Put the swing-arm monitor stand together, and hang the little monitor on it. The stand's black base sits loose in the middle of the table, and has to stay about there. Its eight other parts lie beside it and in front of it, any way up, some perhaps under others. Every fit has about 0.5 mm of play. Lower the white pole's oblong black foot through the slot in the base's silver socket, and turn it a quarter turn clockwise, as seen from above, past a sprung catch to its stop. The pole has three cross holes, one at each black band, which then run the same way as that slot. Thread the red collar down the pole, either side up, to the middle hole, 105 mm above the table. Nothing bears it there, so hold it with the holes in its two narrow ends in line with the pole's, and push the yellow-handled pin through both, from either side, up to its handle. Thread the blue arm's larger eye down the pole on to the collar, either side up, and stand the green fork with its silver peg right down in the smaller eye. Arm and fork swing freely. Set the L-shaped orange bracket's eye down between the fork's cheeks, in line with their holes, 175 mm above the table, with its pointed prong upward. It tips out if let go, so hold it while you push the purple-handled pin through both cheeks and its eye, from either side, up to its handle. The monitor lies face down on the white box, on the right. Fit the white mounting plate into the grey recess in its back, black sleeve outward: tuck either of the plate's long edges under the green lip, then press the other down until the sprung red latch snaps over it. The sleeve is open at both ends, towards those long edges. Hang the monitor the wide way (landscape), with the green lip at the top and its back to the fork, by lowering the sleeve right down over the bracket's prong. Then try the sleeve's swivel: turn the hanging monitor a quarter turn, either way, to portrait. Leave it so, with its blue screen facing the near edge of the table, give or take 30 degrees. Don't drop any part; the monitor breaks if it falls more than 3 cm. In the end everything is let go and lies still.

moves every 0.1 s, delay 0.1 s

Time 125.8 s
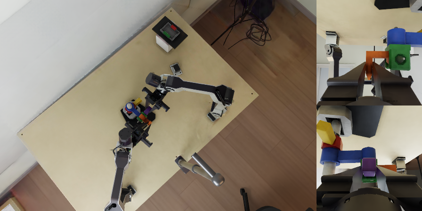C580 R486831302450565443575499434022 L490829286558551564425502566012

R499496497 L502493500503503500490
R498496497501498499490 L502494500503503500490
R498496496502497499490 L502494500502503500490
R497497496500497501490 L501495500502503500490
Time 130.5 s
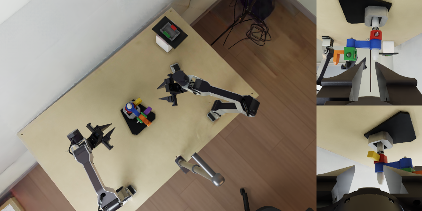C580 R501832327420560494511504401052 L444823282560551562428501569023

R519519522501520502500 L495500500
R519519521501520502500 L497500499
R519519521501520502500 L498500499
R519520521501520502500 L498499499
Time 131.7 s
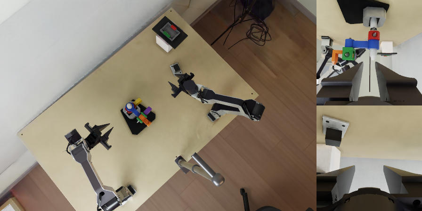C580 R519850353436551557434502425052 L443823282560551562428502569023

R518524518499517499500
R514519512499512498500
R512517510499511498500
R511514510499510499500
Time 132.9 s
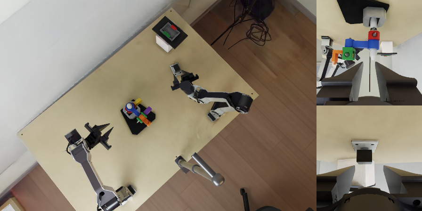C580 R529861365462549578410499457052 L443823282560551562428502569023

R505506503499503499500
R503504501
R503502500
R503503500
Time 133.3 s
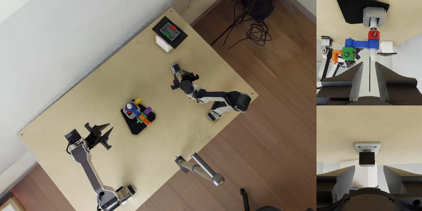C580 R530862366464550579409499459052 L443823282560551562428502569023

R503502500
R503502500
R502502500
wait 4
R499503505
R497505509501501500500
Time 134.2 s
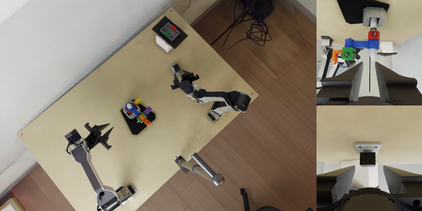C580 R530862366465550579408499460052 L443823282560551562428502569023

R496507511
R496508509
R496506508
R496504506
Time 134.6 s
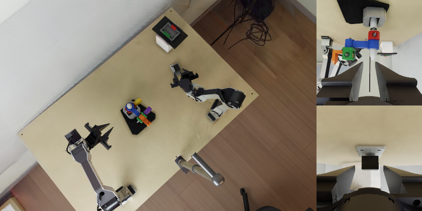C580 R530865370466549580408500462052 L443823282560551562428502569023

R496503506
R495503507
R495503506
R496502505
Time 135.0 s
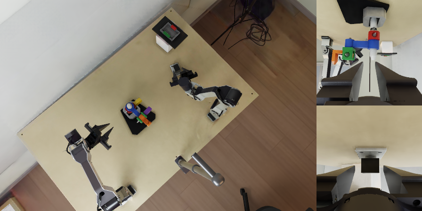C580 R529867372467550580408500462052 L443823282560551562428502569023

R497501504
R497500503500499500464
R497499502500499500464
R498498501500499500477
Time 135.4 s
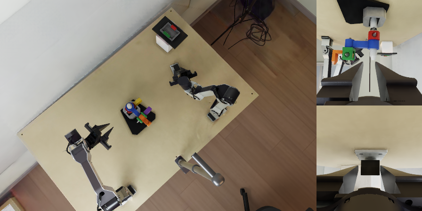C580 R529868373467550580408500462040 L443823282560551562428502569023

R498498501500500500486
R498498501501500501485
R498498501501499501485
hold
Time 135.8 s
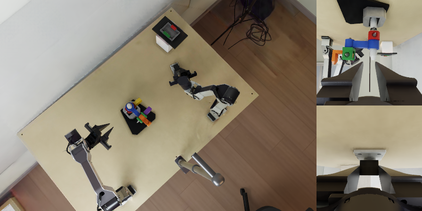C580 R528867373466550580408500461032 L443823282560551562428502569023

hold
hold
hold
hold
hold
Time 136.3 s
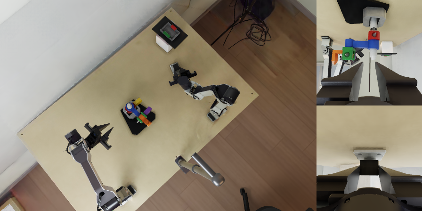C580 R528867373466549580408500461032 L443823282560551562428502569023

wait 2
R500494500
R501488500
R501473503501499499490
R500459508502498499490
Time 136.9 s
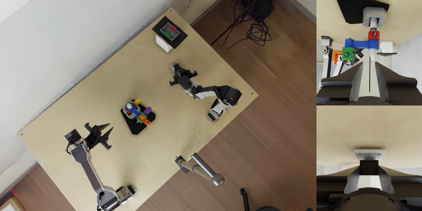C580 R529866373467551579408502460032 L443823282560551562428502569023

R500444515504495499490
R501438519506493499490
R503435523507493499490
R503437523507492497490
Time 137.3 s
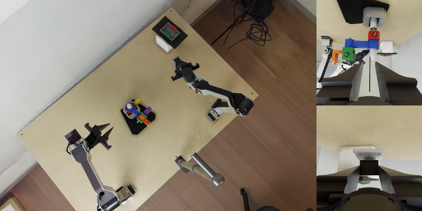C580 R530849378463551578413509452032 L443823282560551562428502569023

R501442529507491496490
R498446534507491496490
R495464537505493496490
R491482537503494496490
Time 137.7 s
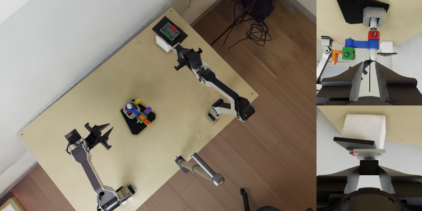C580 R529829389455546577421519442032 L443823282560551562428502569023

R490496535501495495490
R489501536501496495490
R487503537502495495490
R487504537502495496490
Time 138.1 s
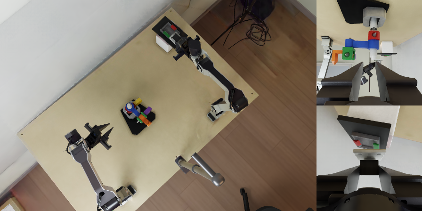C580 R526825402452546575427526437032 L443823282560551562428502569023

R488505535501496497490
R489504530501496497490
R490503525501497497490
R493502519
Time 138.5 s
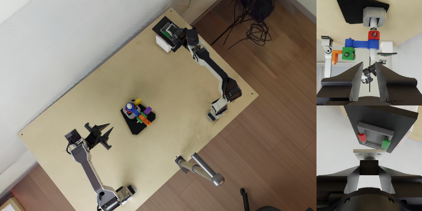C580 R522826414450546573432532433032 L443823282560551562428502569023

R494504514500498499490
R496506511
R496506510500499499490
R496504509501499499490
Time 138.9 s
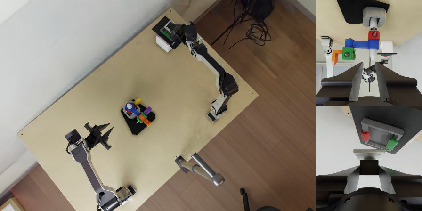C580 R520827419449547572434533432032 L443823282560551562428502569023

R497502507
R498504504
R499506502
R499507501
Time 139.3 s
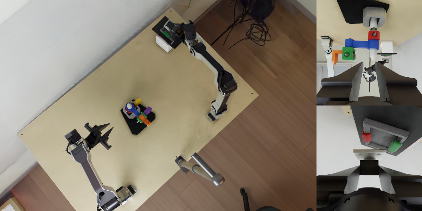C580 R519828421448546572435534432032 L443823282560551562428502569023

R500506500
R500505500
R500502500
hold
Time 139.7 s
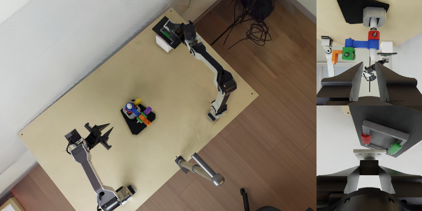C580 R519830421448546572435534432032 L443823282560551562428502569023

hold
R501503498499500498490
R502506497499501497490
R502505497
R501507498
R499507498
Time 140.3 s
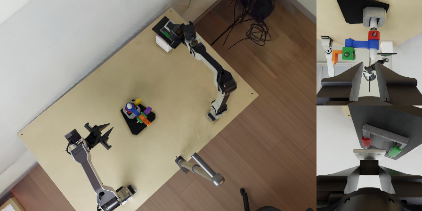C580 R519831421450547572435535432032 L443823282560551562428502569023

R499507498
R498506499
R498507500
R499507499
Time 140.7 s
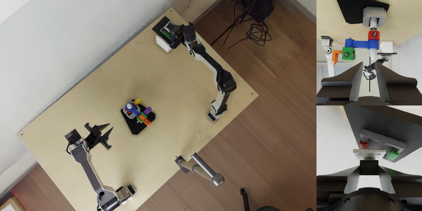C580 R520833421450548572435535432032 L443823282560551562428502569023

R501508497
R499506499
R498505501
R499505500
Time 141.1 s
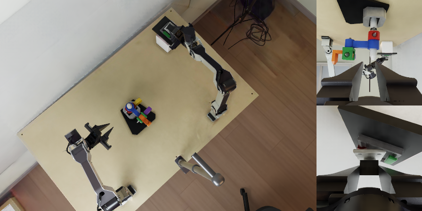C580 R520835421450548572435535432032 L443823282560551562428502569023

R500506498
R500507498
R499508499
R499509499
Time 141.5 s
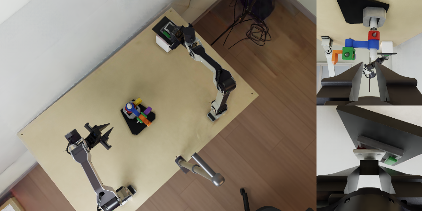C580 R519836421450547573435535432032 L443823282560551562428502569023

R499508499
R500510498
R500511498
R500500500500500500490
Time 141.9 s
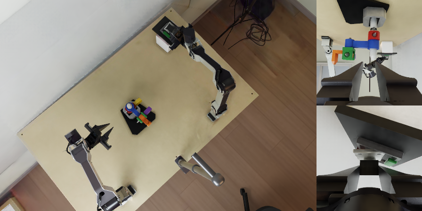C580 R519837421449546573435535433032 L443823282560551562428502569023

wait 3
R498501498
R495500496498501499490
R495500494
R495500492
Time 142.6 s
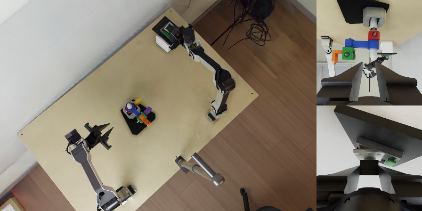C580 R519837421451546574435536433032 L443823282560551562428502569023

R494501493498499500490
R493500494497500501490
R495501495496500503490
R496501494494499505490
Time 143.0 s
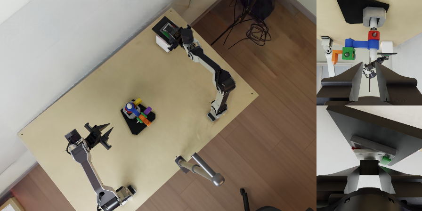C580 R518837419450548573434534433032 L443823282560551562428502569023

R497502496492499507490
R499503498490499508490
R500504499490499509490
R500505501489500510490
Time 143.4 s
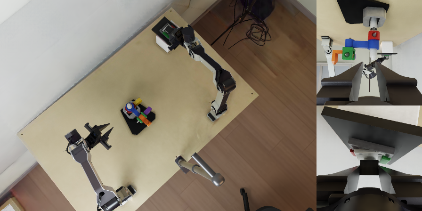C580 R517837419446549568432521430032 L443823282560551562428502569023

R500508502489500509490
R499511502489499508490
R500513499491499506490
R501517497491499505490
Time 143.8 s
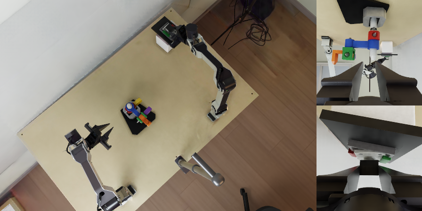C580 R518836420440548564430507429032 L443823282560551562428502569023

R501520497492500503490
R500522497493500501490
R500523496494500499490
R501522495493500499490
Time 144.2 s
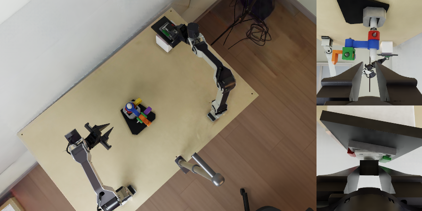C580 R518835421436546562431501428032 L443823282560551562428502569023

R502522495493501498490
R502522495493501498490
R502521495493501498490
R502521495493501498490
R502521495493500498490
R502521495493501498490
R500527493492501497490
R499533490491500495490
R498536490489500495490
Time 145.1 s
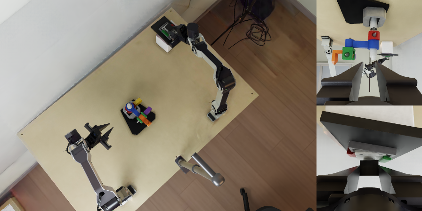C580 R517836421436546561431501427032 L443823282560551562428502569023

R497538489488500495490
R499540488487501495490
R502542487486502495490
R503542488486502496490
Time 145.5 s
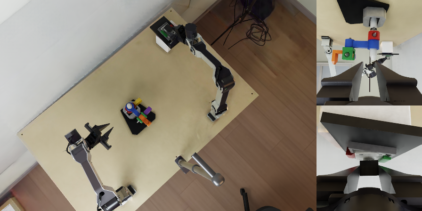C580 R515837420436547561432502427032 L443823282560551562428502569023

R504542490486501496490
R506543490486501495490
R509544489486502495490
R509542490487502495490
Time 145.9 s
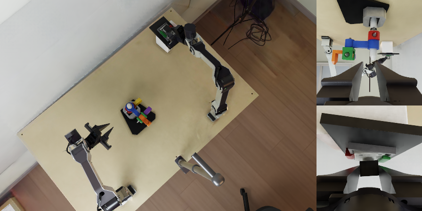C580 R514838420436548560432500427032 L443823282560551562428502569023

R510542491488503494490
R510535494491503494490
R510527496493503494490
R509521497494503495490
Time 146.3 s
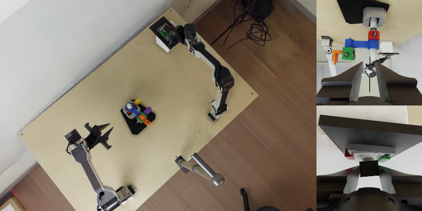C580 R514838420436548560432500427032 L443823282560551562428502569023

R508515498495503496490
R508516498494503497490
R507516498494502497490
R507516498494502497490
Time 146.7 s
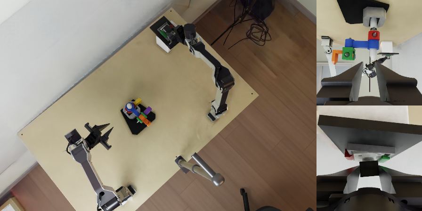C580 R514838420437549560432502427032 L443823282560551562428502569023

R507516498495502497490
R506516498495502498490
R506516498495502498490
R506516498495502498490
R506516498495502498490
R505515498496502498490
R505515498496502498490
R505514498495501498490
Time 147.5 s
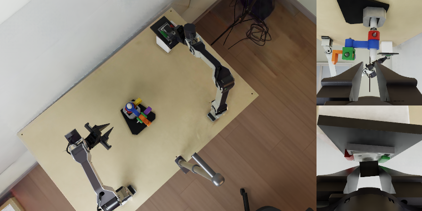C580 R515838420438550561431502428032 L443823282560551562428502569023

R504514498495501498490
R504515498495501498490
R504514498496501498490
R504514498496501498490
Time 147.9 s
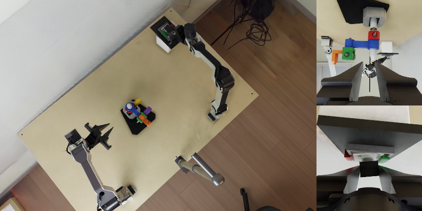C580 R515838420438550561431502428032 L443823282560551562428502569023

R503514498496501498490
R503515497496501498490
R502516495499504493490
R501518493503507489490
R497518491505504487490
R495517490504500487490
R495517487501497490490
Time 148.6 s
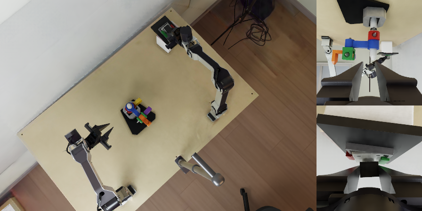C580 R515838420448550569426515434032 L443823282560551562428502569023

R494517484500496493490
R492519485497496495490
R490521486495496496490
R494523486493496498490
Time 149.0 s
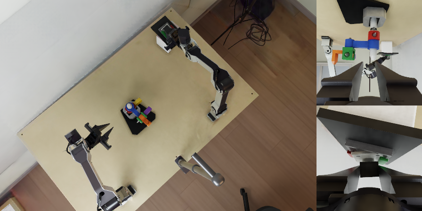C580 R514838419451549572427523435032 L443823282560551562428502569023

R496524485491496500490
R496530486487497502490
R496535487485497502490
R499540485483497502490
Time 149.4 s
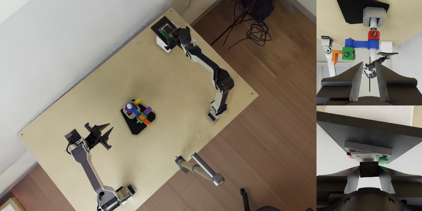C580 R515838419449549570426516435032 L443823282560551562428502569023

R501544482481497502490
R501547483481497502490
R501551484480498501490
R502550484482498499490
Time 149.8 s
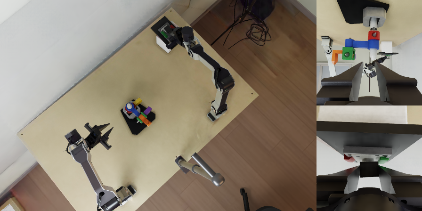C580 R515839419443549565426502433032 L443823282560551562428502569023

R503548484484498496490
R503547484486498494490
R504547485486498494490
R504532491491499494490
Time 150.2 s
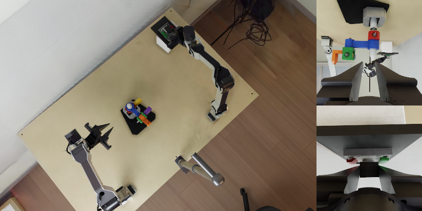C580 R515840419440549564426497433031 L443823282560551562428502569023

R504517496496500494490
R502507498499500495490
R499498500501500496490
R499499500501500497490
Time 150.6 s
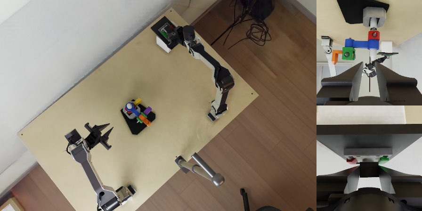C580 R515840419441550563426498432031 L443823282560551562428502569023

hold
hold
hold
R499500500500500499514
